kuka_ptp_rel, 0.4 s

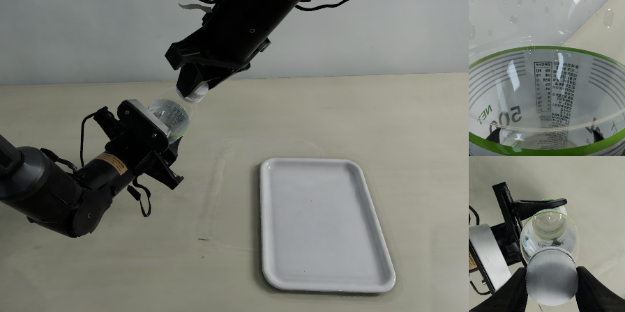R joints 35 112 -101 24 57 -18, 368 37 232, 21 55 -81, 72 -65 -26, 38. L joints -26 118 -36 -5 -62 35, 418 109 109, 90 -37 -21, -42 -70 -57, 55. Camera -13 0 470, 71 -2 -71, -4 -100 0

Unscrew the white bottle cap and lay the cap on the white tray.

R: PTP_REL {A1 -0.81, A2 -1.37, A3 -0.41, A4 0.41, A5 2.22, A6 -0.89}
R: GRIP(0.0)
L: PTP_REL {A1 -0.25, A2 0.12, A3 0.00, A4 -0.41, A5 -0.09, A6 -0.05}
L: GRIP(16.3)
